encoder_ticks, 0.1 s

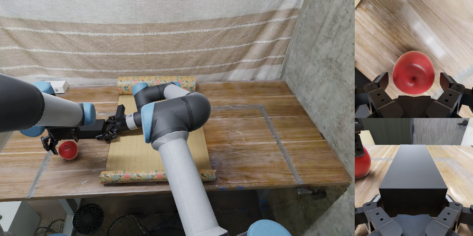R joints -164 -20 44 24 26 -225, 628 299 14, 3 95 -32, 100 -3 0, 85. L joints -178 -74 118 -134 -90 137, 493 402 65, -1 0 -100, -71 70 0, 85. Camera -203 -12 817, 74 -5 -67, -7 -100 0
180,1823,2550,2321,2340,-512,85,22,1204,3392,526,1026,3605,85

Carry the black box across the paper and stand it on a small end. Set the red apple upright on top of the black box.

180,1823,2550,2321,2340,-512,85,21,1216,3398,508,1025,3604,85
